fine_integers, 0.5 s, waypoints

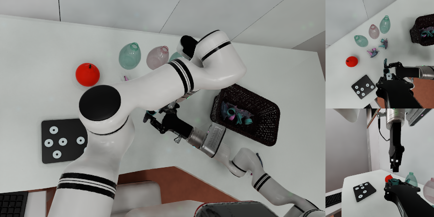R 333 -27 163, 57 81 -14, 82 -57 0, 31. L 334 -23 223, 0 0 -100, -58 -82 0, 25. Camera 158 207 861, 24 -35 -91, -10 -94 34
33318,-2726,16260,-17782,-9252,-15410,3110,33351,-2342,22288,-29938,9485,-36,2453

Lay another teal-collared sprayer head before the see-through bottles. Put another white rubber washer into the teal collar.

33359,-2715,16260,-17768,-9241,-15423,0,33796,-2521,18498,-30018,9513,-66,2064
